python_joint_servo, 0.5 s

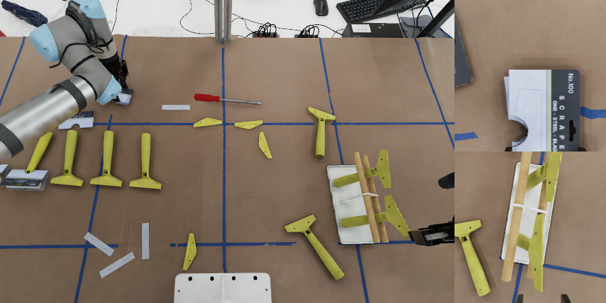R joints 26 -119 148 -78 106 62, 211 -429 225, 0 0 -100, 16 -99 0, 41. L joints -57 -144 -38 -105 -131 -111, 715 366 19, -17 6 -98, 95 -25 -18, 64. Camera 188 6 779, 36 -2 -93, -2 -100 2
right.servo_j([0.450, -2.079, 2.580, -1.353, 1.856, 1.082])
right.gripper.move(0.041)
left.servo_j([-1.001, -2.521, -0.655, -1.825, -2.283, -1.933])
left.gripper.move(0.064)

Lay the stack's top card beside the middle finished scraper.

right.gripper.move(0.040)
left.servo_j([-1.023, -2.450, -0.850, -1.704, -2.287, -1.951])
left.gripper.move(0.051)
